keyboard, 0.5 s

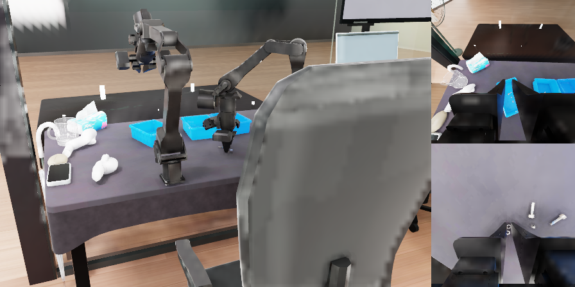R 42 507 1288, -1 100 -1, 24 1 97, 6. L -265 242 1385, -29 64 71, 93 1 37, 12. Camera 521, 0 35 94, 100 0 0

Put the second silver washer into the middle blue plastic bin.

R> r12 x3
